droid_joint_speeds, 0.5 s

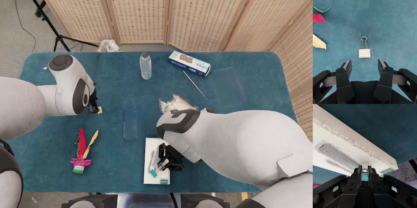R joints 5 5 15 -164 58 136 -29, 203 -70 49, -41 49 -77, -77 -64 0, 11. L joints -21 11 17 -144 -7 154 -147, 467 224 83, 0 0 -100, 97 25 0, 50. Camera 151 -47 873, 37 0 -93, -1 -100 0

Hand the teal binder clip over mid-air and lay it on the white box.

[0.00, 0.00, 0.00, 0.00, 0.01, 0.00, 0.00, 0.60, 0.00, 0.00, 0.00, 0.00, 0.00, 0.00, 0.00, 0.41]
